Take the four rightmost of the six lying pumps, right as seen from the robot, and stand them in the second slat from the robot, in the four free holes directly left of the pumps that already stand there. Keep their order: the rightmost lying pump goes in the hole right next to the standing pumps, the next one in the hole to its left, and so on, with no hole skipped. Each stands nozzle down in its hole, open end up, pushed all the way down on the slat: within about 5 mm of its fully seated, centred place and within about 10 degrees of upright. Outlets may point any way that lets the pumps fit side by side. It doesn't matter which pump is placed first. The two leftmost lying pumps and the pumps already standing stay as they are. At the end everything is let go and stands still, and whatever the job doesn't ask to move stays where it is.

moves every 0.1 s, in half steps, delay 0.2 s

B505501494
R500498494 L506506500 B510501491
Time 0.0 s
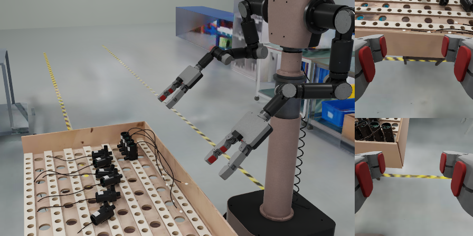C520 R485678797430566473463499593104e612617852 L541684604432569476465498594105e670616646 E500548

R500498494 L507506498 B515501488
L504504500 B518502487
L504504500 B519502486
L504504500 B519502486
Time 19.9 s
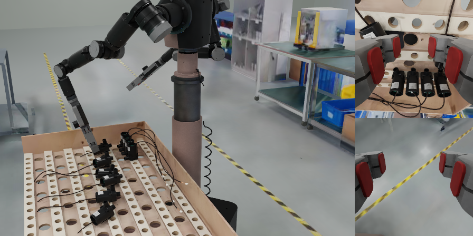C520 R432678885430565528537499593105e562616837 L402707703529595509464502593060e422580673 E500548

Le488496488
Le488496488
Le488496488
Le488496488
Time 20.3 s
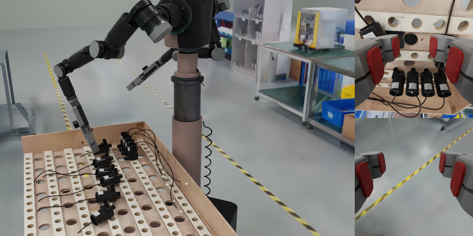C520 R432678885430565528537499593105e562616837 L402707703529595509464502593060e422580673 E500548

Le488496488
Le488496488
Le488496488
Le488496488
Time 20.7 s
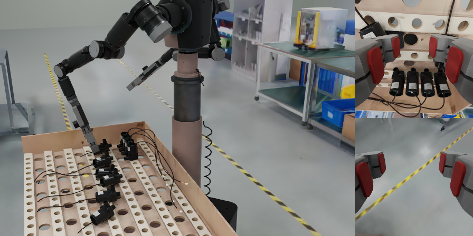C520 R432678885430565528537499593105e562616837 L402707703529595509464502593059e422580673 E500548

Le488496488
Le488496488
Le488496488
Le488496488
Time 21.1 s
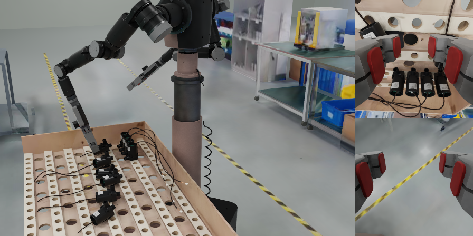C520 R432678885430565528537499593105e562616837 L402707703529595509464502593059e422580673 E500548

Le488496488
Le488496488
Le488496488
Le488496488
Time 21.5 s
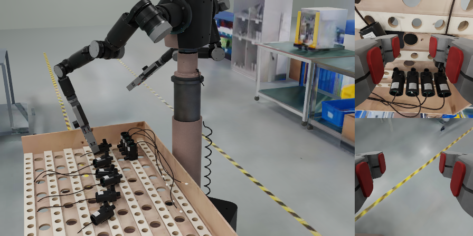C520 R432678885430565528537499593105e562616837 L402707703529595509464502593061e422580673 E500548

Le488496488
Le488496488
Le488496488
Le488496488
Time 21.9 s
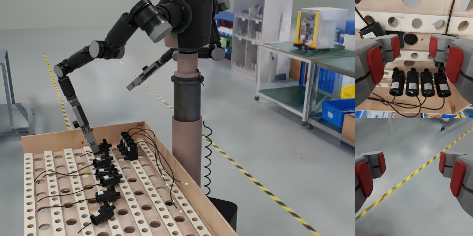C520 R432678885430565528537499593105e562616837 L402707703529595509464502593059e422580673 E500548

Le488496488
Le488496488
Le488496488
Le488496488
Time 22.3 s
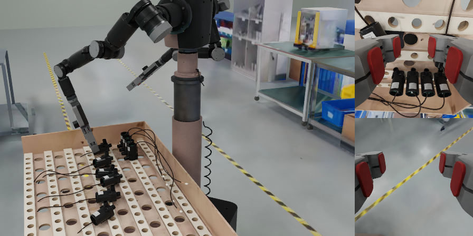C520 R432678885430565528537499593105e562616837 L402707703529595509464502593059e422580673 E500548

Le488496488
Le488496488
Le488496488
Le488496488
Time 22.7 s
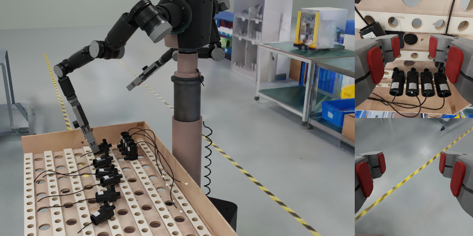C520 R432678885430565528537499593105e562616837 L402707703529595509464502593061e422580673 E500548

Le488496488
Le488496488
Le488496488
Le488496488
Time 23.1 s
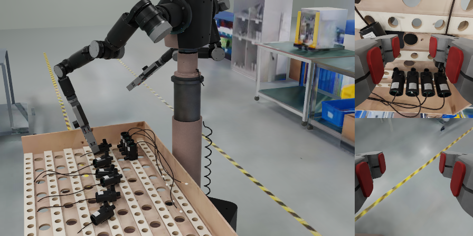C520 R432678885430565528537499593105e562616837 L402707703529595509464502593059e422580673 E500548

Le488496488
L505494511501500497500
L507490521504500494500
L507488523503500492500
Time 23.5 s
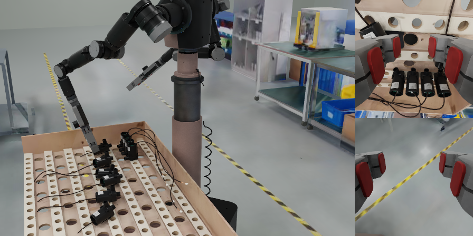C520 R432678885430565528537499593105e562617837 L402706703529595509464502593059e422580673 E500548

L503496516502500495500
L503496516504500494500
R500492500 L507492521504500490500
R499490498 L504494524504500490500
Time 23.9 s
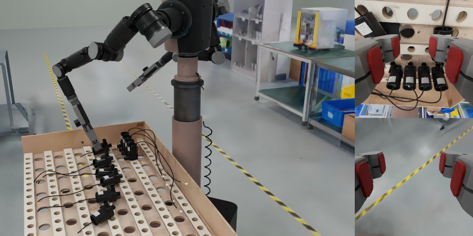C520 R433680885430566529538499593105e562622838 L405705707534593511464502593060e420582674 E500548

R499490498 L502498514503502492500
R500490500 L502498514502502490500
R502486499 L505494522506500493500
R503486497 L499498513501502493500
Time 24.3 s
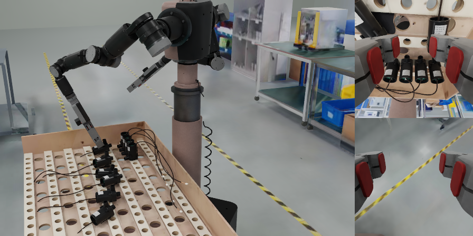C520 R433681885430566529538499593105e560630840 L407703711539591515464501593059e417586673 E500548

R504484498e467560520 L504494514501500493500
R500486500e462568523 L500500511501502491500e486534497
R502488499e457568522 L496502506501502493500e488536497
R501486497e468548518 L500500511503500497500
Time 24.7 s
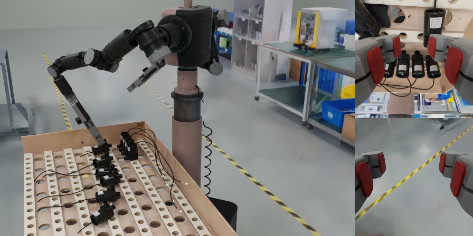C520 R433680885430566529538499593105e557638841 L408701714543589517464500593059e416590673 E500548

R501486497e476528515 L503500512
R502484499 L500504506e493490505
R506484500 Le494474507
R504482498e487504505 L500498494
